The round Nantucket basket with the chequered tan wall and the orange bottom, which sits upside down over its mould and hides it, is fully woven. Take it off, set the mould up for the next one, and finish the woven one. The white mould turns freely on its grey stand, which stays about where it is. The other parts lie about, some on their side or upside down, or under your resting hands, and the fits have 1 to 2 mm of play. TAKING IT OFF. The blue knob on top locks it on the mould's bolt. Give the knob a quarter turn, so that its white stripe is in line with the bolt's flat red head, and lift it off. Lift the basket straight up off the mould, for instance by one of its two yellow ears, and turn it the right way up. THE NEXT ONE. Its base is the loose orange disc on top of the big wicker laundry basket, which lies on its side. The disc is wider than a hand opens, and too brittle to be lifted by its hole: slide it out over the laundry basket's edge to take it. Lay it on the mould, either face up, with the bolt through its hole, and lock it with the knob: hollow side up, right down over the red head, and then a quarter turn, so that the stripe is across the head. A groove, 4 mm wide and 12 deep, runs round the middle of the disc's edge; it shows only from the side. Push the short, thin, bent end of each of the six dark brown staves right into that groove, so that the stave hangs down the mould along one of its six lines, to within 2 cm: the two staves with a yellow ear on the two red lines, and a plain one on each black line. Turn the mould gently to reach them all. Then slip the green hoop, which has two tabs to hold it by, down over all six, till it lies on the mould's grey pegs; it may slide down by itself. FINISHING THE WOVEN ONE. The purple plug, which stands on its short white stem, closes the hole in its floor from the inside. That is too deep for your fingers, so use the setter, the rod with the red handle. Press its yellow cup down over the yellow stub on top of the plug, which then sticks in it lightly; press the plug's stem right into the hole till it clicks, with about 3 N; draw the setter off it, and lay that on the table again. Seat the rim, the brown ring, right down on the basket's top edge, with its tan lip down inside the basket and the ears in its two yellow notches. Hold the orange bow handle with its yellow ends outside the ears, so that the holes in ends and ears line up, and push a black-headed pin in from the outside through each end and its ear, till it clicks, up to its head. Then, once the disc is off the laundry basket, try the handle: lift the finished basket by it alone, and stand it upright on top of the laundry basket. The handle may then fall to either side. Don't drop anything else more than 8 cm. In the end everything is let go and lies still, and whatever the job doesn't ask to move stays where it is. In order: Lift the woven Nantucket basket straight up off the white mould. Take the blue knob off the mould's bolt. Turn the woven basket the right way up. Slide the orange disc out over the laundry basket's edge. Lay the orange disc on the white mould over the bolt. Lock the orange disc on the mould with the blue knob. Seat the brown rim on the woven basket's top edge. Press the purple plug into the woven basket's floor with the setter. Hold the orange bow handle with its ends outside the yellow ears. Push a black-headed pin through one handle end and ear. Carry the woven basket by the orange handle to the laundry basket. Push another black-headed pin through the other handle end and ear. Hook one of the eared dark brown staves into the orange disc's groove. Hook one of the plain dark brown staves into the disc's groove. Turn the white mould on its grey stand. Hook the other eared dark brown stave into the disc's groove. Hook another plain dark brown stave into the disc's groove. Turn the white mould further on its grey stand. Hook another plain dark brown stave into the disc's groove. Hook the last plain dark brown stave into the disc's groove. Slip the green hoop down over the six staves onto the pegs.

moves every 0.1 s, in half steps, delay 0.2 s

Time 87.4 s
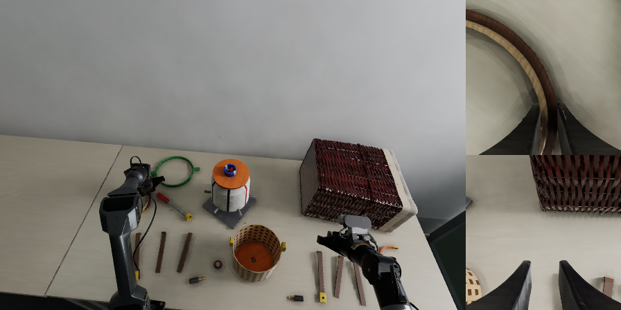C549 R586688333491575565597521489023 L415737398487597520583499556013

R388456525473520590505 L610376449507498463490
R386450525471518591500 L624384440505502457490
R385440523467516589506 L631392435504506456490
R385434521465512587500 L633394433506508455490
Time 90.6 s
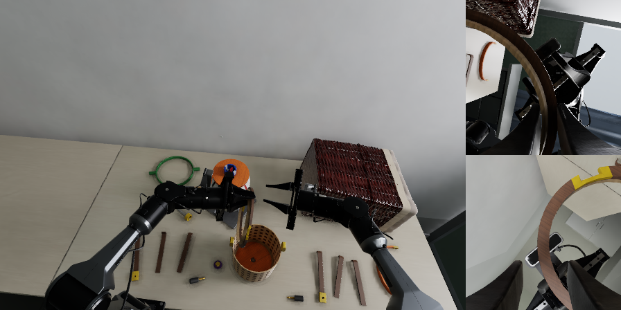C549 R530650346408518535481559421035 L519645338597519516515404522013

hold
R494502502
R490504505502500500500
R479506514504502500500
R474508520508504497500
R470508524508504497491
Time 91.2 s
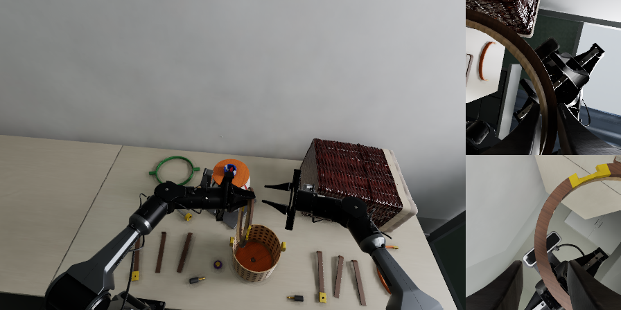C549 R529651346407518533482558421035 L519645338597519516515403521013

R472508524508504497491
R476506522508504497500
R487504515506502498500
R491502513506502498500
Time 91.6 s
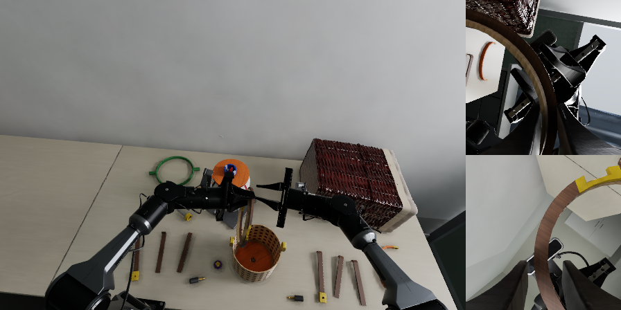C549 R523652348408517534482560422027 L519645338597519516515403521013

R489502513
R487502513
R487502513
R489504511
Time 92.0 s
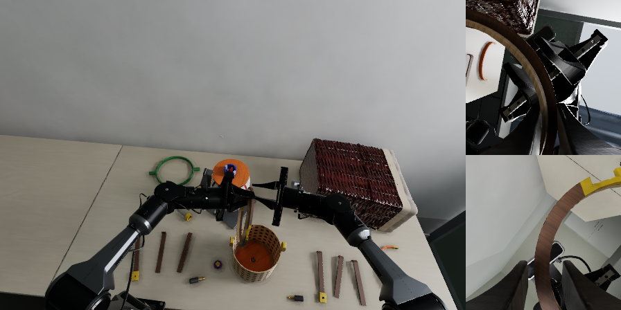C549 R521653350408517534483561423027 L519645338597519516515403521013

R491504511
R495502510
R499500508
R502500506
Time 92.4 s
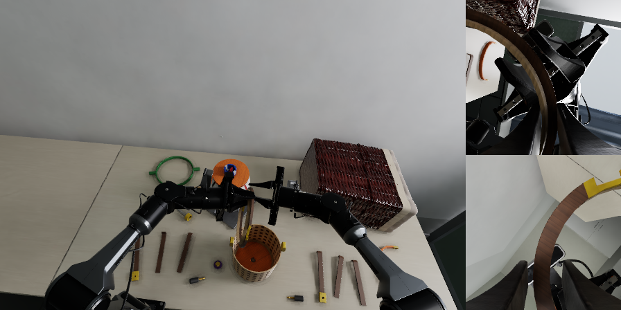C549 R518653351408517534483561423027 L519645338597519516515403521013

R502500506
R502500506
R502500506
R502500504
hold
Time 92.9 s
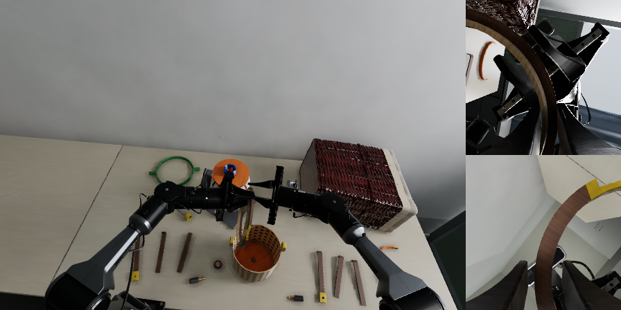C549 R518653351408518535483561423027 L519645338597519516515403521013

hold
hold
hold
R502498500502502502500
